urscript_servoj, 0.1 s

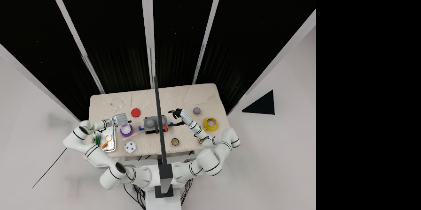R joints 33 -89 9 -77 -111 95 26, 339 -90 312, -9 99 -9, 48 12 87, 91, tips -22 69 140, -32 145 150, -43 76 115, -55 77 96, -72 81 90. L joints -57 -57 11 -74 125 54 -9, 412 256 144, 0 -1 -100, 27 -96 1, 87, tips 15 70 139, 28 142 154, 28 82 89, 43 83 79, 60 85 70. Camera -151 24 1340, 51 -3 -86, -9 -100 -2
servoj([0.5680, -1.5507, 0.1514, -1.3365, -1.9426, 1.6505, 0.4507]) # right
rq_move(43) # right
set_thumb([-0.022, 0.069, 0.140]) # right
set_index([-0.032, 0.145, 0.150]) # right
set_middle([-0.043, 0.076, 0.115]) # right
set_ring([-0.055, 0.077, 0.096]) # right
set_little([-0.072, 0.081, 0.090]) # right
servoj([-1.0031, -0.9911, 0.1999, -1.2964, 2.1836, 0.9464, -0.1553]) # left
rq_move(45) # left
set_thumb([0.015, 0.070, 0.139]) # left
set_index([0.028, 0.142, 0.154]) # left
set_middle([0.028, 0.082, 0.089]) # left
set_ring([0.043, 0.083, 0.079]) # left
set_little([0.060, 0.085, 0.070]) # left

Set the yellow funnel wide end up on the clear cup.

rq_move(29) # right
set_thumb([-0.022, 0.070, 0.140]) # right
servoj([-1.0071, -0.9906, 0.2003, -1.2972, 2.1875, 0.9492, -0.1567]) # left
rq_move(26) # left
